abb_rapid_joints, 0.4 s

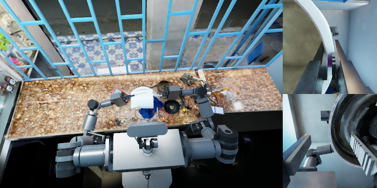R joints 136 -89 74 75 94 -75 -149, 414 -115 327, 0 100 -3, 0 -3 -100, 45. L joints -105 -97 107 -90 -94 63 -13, 424 70 307, 12 -97 21, -1 21 98, 4. Camera -110 17 1332, 47 -1 -88, -6 -100 -2
T_ROB_R: MoveAbsJ [135.8,-89.2,73.8,75.0,93.6,-75.4,-149.2], vmax, fine, tool0;
T_ROB_R: g_MoveTo 44.7;
T_ROB_L: MoveAbsJ [-104.9,-96.9,107.4,-89.9,-93.7,63.4,-12.6], vmax, fine, tool0;
T_ROB_L: g_MoveTo 3.8;

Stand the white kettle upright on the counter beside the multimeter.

T_ROB_R: MoveAbsJ [136.5,-87.9,74.5,76.1,94.4,-76.2,-147.9], vmax, fine, tool0;
T_ROB_R: g_MoveTo 48.4;
T_ROB_L: MoveAbsJ [-105.5,-93.9,108.2,-91.3,-96.4,62.4,-13.2], vmax, fine, tool0;
T_ROB_L: g_MoveTo 0.0;
